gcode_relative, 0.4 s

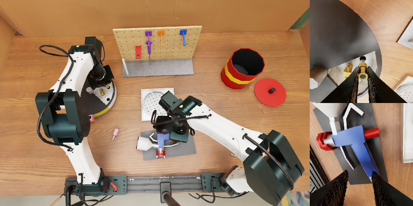R 186 -57 66, -17 8 -98, 96 -19 -18, 43. L 429 251 67, 3 -1 -100, 38 -92 2, 16. Camera 68 26 801, 34 0 -94, -3 -100 -1

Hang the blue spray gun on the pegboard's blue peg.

T1 G91 G1 X1.8 Y8.1 Z1.0 A1.5 B-7.8 C13.6 S44.4
T2 G91 G1 X0.0 Y0.0 Z0.0 A0.0 B0.0 C0.0 S0.0
